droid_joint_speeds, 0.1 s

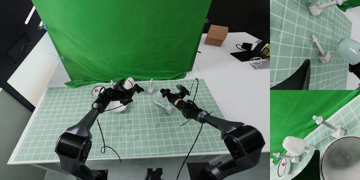R joints 21 94 -50 -1 -14 53, 436 -131 173, 84 33 -43, -10 -68 -72, 73. L joints -18 94 -75 -47 38 -11, 400 63 218, 45 -63 -63, 14 -65 75, 99. Camera -84 70 855, 64 0 -77, -3 -100 -2

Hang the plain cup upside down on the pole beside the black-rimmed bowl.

[0.15, -0.09, 0.20, 0.06, -0.32, 0.23, 0.34, 0.01, -0.07, 0.07, -0.26, 0.12, -0.04, 0.00]
